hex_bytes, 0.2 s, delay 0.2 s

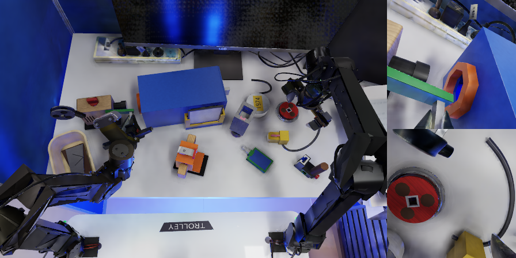R 344 775 365, 8 100 3, 49 -1 -87, 87. L -166 778 339, 2 31 95, 88 -46 14, 11. Camera 856, 2 93 37, 100 -3 0

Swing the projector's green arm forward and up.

80B7DF80B7FD7E981600082D8267F87B780A725FFF
